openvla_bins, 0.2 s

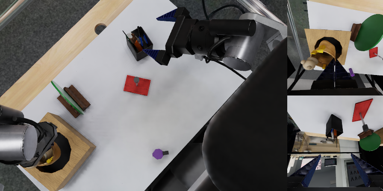R 27 -177 841, -68 -17 71, -39 91 -15, 103. L -263 139 810, -1 16 99, 55 -82 14, 5. Camera 995, 0 -16 -99

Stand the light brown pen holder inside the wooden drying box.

128 128 128 128 128 128 255 128 131 149 128 128 128 0
